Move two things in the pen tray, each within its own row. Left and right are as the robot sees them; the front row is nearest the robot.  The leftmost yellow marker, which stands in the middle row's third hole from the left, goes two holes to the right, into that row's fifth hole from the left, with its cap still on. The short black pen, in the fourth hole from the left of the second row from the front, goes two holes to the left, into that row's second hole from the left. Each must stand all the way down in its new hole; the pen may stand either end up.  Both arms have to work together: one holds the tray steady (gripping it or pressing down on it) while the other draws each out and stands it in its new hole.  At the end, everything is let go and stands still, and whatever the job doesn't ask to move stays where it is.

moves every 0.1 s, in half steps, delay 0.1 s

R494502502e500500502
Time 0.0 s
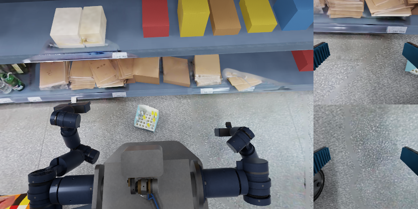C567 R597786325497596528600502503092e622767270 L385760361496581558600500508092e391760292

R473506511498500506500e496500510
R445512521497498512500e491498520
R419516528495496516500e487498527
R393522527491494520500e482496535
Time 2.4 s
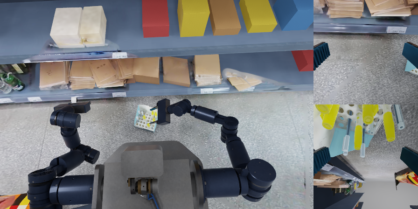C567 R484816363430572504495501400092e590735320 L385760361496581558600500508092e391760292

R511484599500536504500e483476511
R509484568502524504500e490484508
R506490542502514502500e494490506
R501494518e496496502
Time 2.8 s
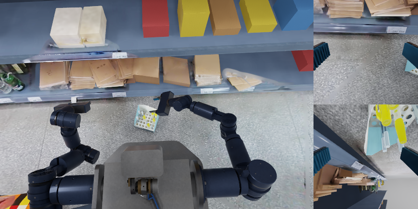C567 R487814380431570520472500404092e587731322 L385760361496581558600500508092e391760292

R498496506
R498496504
R498496504
R498498504
R498498504
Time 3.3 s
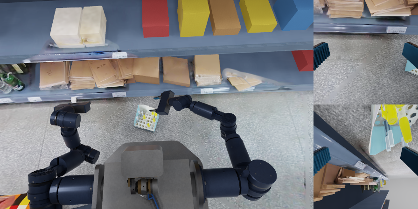C567 R487814382432570521470500404092e586731322 L385760361496581558600500508092e391760292

hold
hold
hold
R490506496500500500460 L500500500500500500460
R480512489500500500460 L500500500500500500460
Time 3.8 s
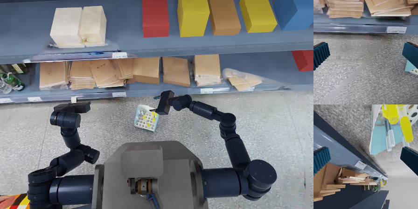C567 R486814382432570521470500404075e585732322 L385760361496581558600500508074e391760292

R475518485500498502460 L500500500500500500460
R473520487500496502466e467528480 L500500500500500500469
R477518489498498500480 L500500500500500500483
R484518489498500500493 L500500500500500500494e516500501
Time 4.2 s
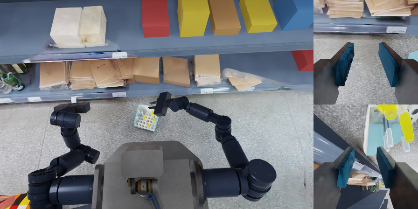C567 R481817380431569520472500404025e580734320 L385760361496581558600500508028e391760292

R494508496 Le516500501
hold
hold
hold
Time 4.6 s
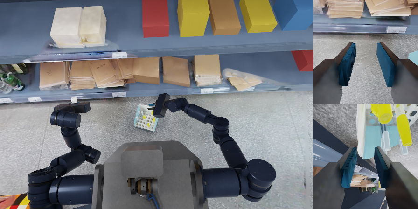C567 R480819379431570520472500404023e578736318 L385760361496581558600500508026e392760292

hold
R500506502
R500512502
R498516498
R498516500
R498516498
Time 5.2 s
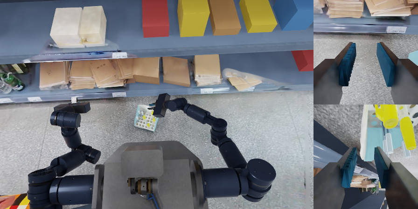C567 R481821380431569521472500404023e576737317 L385760361496581558600500508026e393760292

R496514496
R498508498
hold
hold
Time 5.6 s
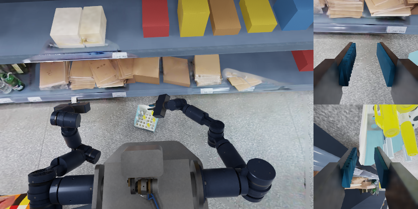C567 R480823380431569521472500404023e573738316 L385760361496581558600500508026e393760292

hold
R500500498
R498502496
R498502498500500500495
R502502500500500500495
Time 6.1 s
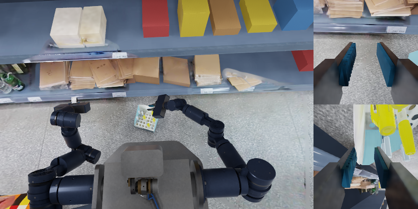C567 R480823379431569520472500404020e573738316 L385760361496581558600500508026e393760292

R500500500500500500490
R500500500500500500490
R500500500500500500493
R500500500500500500495
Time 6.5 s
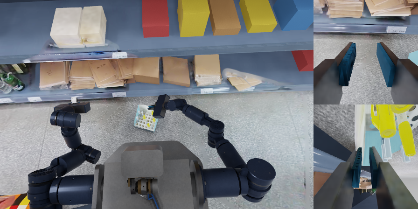C567 R480823379431569520472500404005e573739315 L385760361496581558600500508026e393760292

R500500500500500500495
hold
hold
hold
R500500500500500500505
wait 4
L502500502e500500500
L510502506500500498500e500498502
L519504513500498494500e502498504
